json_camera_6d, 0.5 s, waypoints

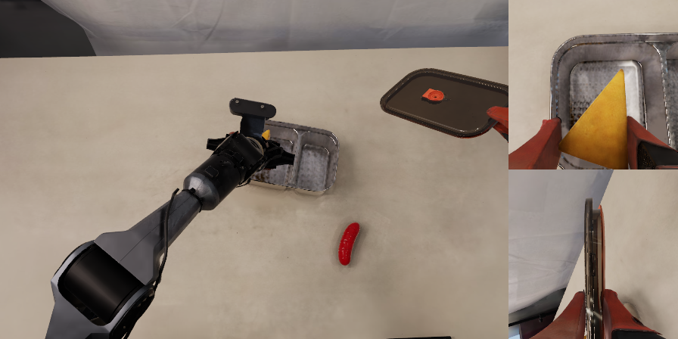R 427 -92 713, -45 -48 75, 34 68 65, 14. L 1 -42 825, 11 -10 99, 98 19 -9, 45. Camera 865, 0 -38 -92
{"right": {"position": [0.427, -0.092, 0.713], "rotation": [0.824, -0.547, 0.145, 0.340, 0.683, 0.647], "gripper": 0.014}, "left": {"position": [0.001, -0.042, 0.825], "rotation": [0.174, -0.977, -0.122, 0.979, 0.186, -0.087], "gripper": 0.045}}

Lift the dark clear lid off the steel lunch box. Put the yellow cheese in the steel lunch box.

{"right": {"position": [0.426, -0.092, 0.712], "rotation": [0.823, -0.551, 0.137, 0.345, 0.677, 0.649], "gripper": 0.007}, "left": {"position": [0.022, -0.048, 0.832], "rotation": [0.181, -0.977, -0.109, 0.979, 0.190, -0.073], "gripper": 0.037}}
